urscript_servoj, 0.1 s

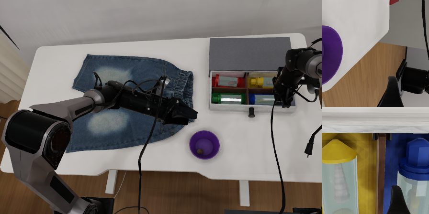R joints 4 126 -81 -1 48 97, 403 -279 53, -2 0 -100, -100 4 2, 41. L joints -17 107 -53 -78 64 44, 265 27 205, -14 -88 -45, -2 -45 89, 53. Camera 1 1 856, 41 15 -90, 5 -99 -14
servoj([0.0627, 2.2078, -1.4167, -0.0090, 0.8426, 1.6968]) # right
rq_move(151) # right
servoj([-0.2931, 1.8619, -0.9211, -1.3644, 1.1084, 0.7627]) # left
rq_move(119) # left

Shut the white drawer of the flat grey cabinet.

servoj([0.0619, 2.1219, -1.4481, -0.0073, 0.9485, 1.6909]) # right
rq_move(154) # right
rq_move(116) # left
